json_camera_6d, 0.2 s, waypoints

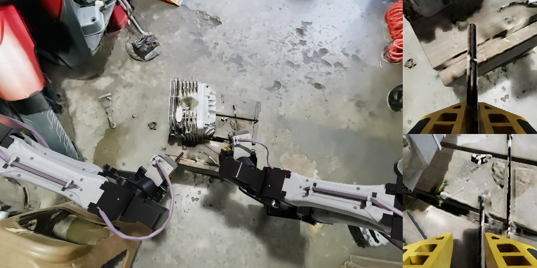R 99 48 695, -23 -47 85, 97 -18 16, 25. L -117 125 667, 37 -25 90, 78 61 -15, 8. Camera 1054, 0 -29 -96
{"right": {"position": [0.099, 0.048, 0.695], "rotation": [-0.073, -0.864, -0.497, 0.971, -0.176, 0.163], "gripper": 0.025}, "left": {"position": [-0.117, 0.125, 0.667], "rotation": [0.510, -0.754, -0.415, 0.779, 0.609, -0.150], "gripper": 0.008}}

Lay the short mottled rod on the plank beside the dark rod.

{"right": {"position": [0.105, 0.051, 0.702], "rotation": [-0.094, -0.864, -0.494, 0.976, -0.178, 0.126], "gripper": 0.026}, "left": {"position": [-0.115, 0.106, 0.663], "rotation": [0.226, -0.821, -0.524, 0.936, 0.332, -0.118], "gripper": 0.000}}
